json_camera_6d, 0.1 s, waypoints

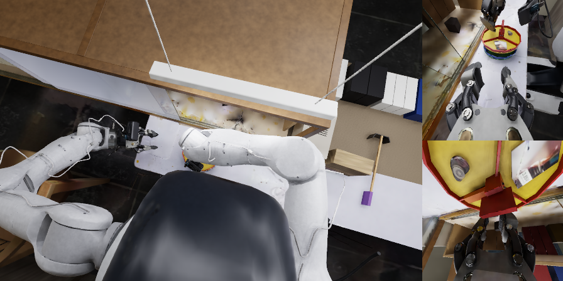R -7 1 971, 15 -4 99, -82 -57 10, 23. L -228 3 945, 94 6 33, 0 98 -18, 39. Camera 1027, 0 -18 -98
{"right": {"position": [-0.007, 0.001, 0.971], "rotation": [-0.555, 0.823, 0.117, -0.818, -0.566, 0.101], "gripper": 0.023}, "left": {"position": [-0.228, 0.003, 0.945], "rotation": [0.340, -0.167, -0.926, -0.001, 0.984, -0.178], "gripper": 0.039}}

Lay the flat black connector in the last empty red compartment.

{"right": {"position": [-0.008, 0.005, 0.984], "rotation": [-0.554, 0.824, 0.119, -0.818, -0.565, 0.103], "gripper": 0.000}, "left": {"position": [-0.229, 0.003, 0.945], "rotation": [0.339, -0.167, -0.926, 0.001, 0.984, -0.177], "gripper": 0.040}}
